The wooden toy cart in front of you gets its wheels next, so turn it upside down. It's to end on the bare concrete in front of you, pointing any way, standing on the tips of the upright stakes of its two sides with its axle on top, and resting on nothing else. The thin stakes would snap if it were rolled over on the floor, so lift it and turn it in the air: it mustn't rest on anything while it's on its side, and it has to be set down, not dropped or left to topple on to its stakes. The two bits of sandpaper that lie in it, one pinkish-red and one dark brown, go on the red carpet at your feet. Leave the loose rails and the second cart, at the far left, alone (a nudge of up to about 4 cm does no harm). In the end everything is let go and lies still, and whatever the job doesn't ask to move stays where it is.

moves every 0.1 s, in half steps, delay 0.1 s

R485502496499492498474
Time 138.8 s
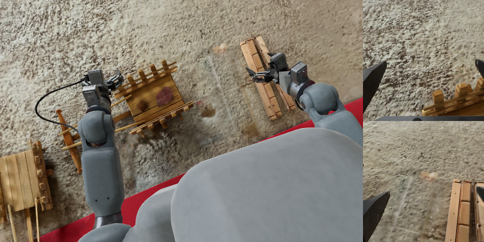C579 R565746356454560566583501556102e627680221 L424743340485555582598500518102e451703192

R471502492499484496474
R449504489498474493481
R434508485496468491495
R428508483497464489500
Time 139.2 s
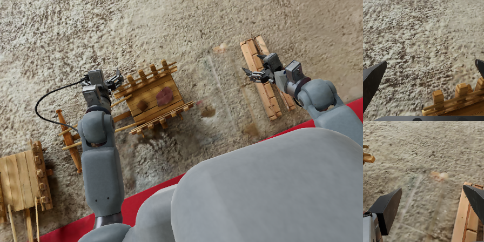C579 R557747354448562558574499567076e630679226 L424743340485555582598500518102e451703192

R428508483497464489500
R430508484497464489500
R430508484496464491500
R430508484496464491500
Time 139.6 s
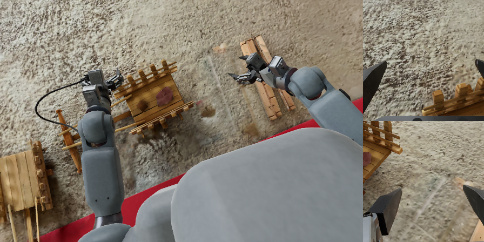C579 R542748350440568542554496584076e634678240 L424743340485555582598500518102e451703192

R432508484497464489500e499494584
R432508484497464489500e492496587
R431508486497464489500
R429508486497464489500
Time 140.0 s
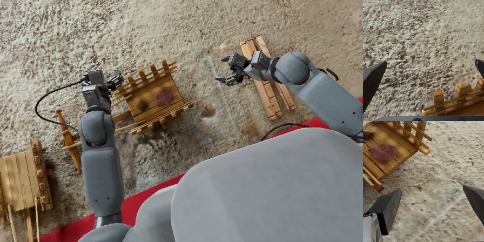C579 R527750346436574523529495596076e632677257 L424743340485555582598500518102e451703192

R431508486497466489500
R429508486496466491500
R429508486496464491500
R429506488499464489500
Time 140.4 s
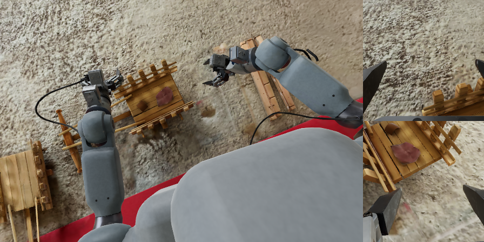C579 R512752342439579504503497600076e624680273 L424743340485555582598500518102e451703192

R429506488499464489500
R429506486496464491500
R431508488496466491500
R435518489497468489500
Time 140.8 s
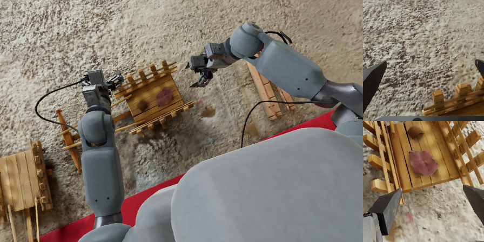C579 R497753338446583487476500597076e610681288 L424743340485555582598500518102e451703192

R437530488499470489500
R457528491498480493500
R471540492497488495500
R479558494499492496500
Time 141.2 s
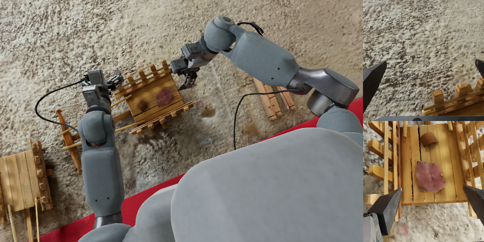C579 R486758335454585476459503591076e596682297 L424743340485555582598500518102e451703192

R476560490499494498500
R489538495
R494532498
R494534498e487500503
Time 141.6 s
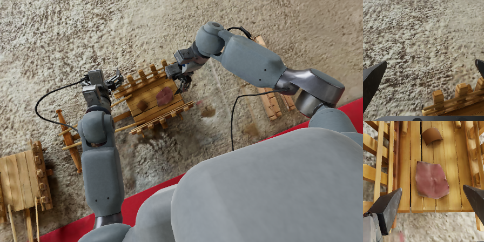C579 R482767333456586474456504590076e589684298 L424743340485555582598500518102e451703192

R494534492e487502503
R497528495
R496520499
R499518498
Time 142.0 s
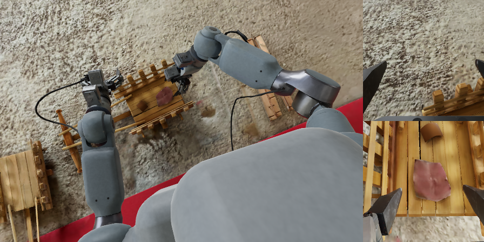C579 R480773333456586474456504590076e587685298 L424743340485555582598500518102e451703192

R499518498
R497518497
R497518497
R499514498
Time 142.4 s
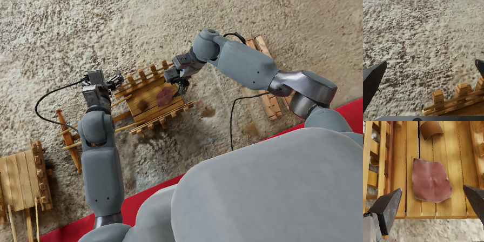C579 R480776332456586474456504590076e585685298 L424743340485555582598500518102e451703192

R501508498
R501504498
hold
hold
hold
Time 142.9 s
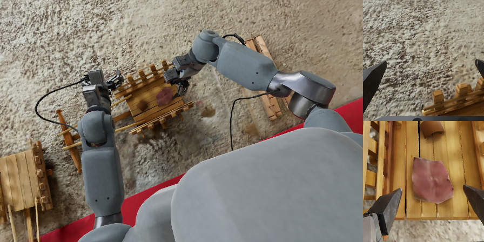C579 R480777332456586474456504590076e584686297 L424743340485555582598500518102e451703192

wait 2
R491516496496500499500
R484532492494502500500
R482538491494504500500
R485536494494506500500
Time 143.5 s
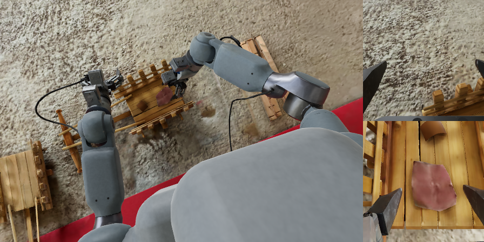C579 R477781331455585473456506590076e581687297 L424743340485555582598500518102e451703192

R491524494496504501500
R493520494
R493518496
R491516496
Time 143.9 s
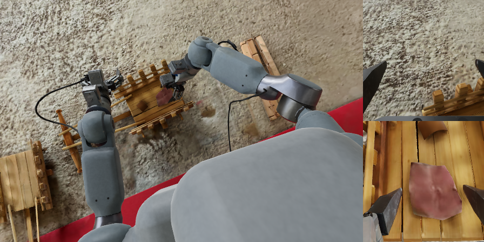C579 R475786330454584472458508590076e577688296 L424743340485555582598500518102e451703192

R495516497
R497512497
R495510497
R495512497e490494508
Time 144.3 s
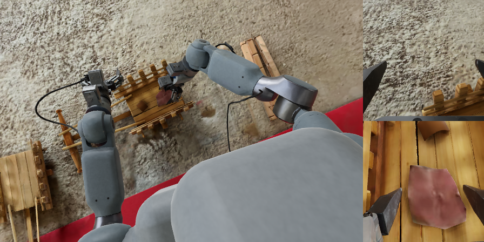C579 R473789329454584472458508590076e575689296 L424743340485555582598500518102e451703192

R495514497e489494510
R499508502
hold
hold
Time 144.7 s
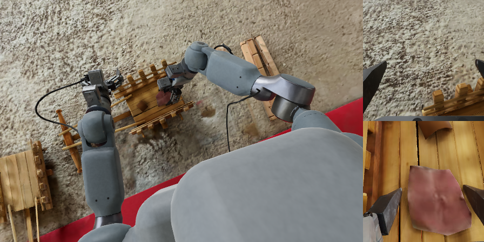C579 R472791328455584471458508590076e573688297 L424743340485555582598500518102e451703192

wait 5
R500500500498500499495
R500500500498500499495
R500500500500500500493
R501500498500500500493
